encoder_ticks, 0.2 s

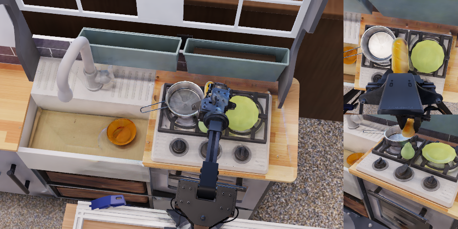R joints -2 -3 26 6 52 -14, 306 1 118, 24 5 -97, 15 -99 -1, 29. Camera -210 29 1257, 40 5 -92, 13 -99 0
2021,2012,2349,2111,2642,1892,29

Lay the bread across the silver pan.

2077,2045,2339,2110,2595,1927,21
